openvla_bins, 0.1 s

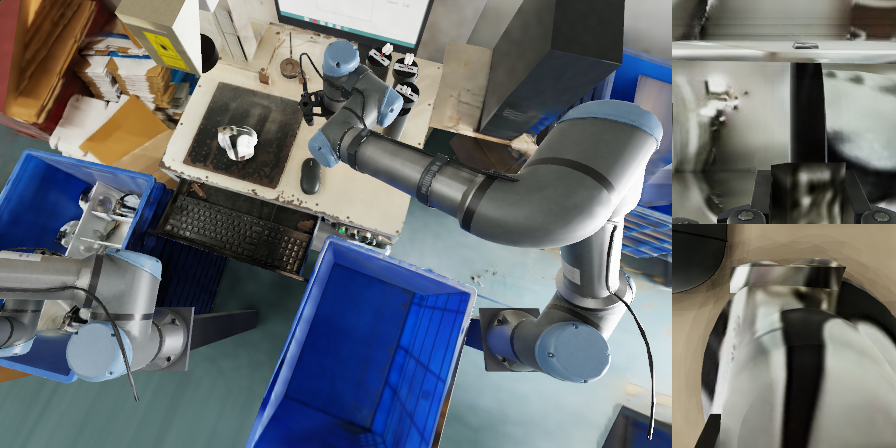R 0 -267 916, -4 26 97, -13 -96 25, 75. L -904 210 1047, -1 25 97, 98 21 -5, 30. Camera 868, 0 -24 -97

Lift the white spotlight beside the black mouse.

128 128 128 128 128 128 100 128 129 130 128 128 128 1
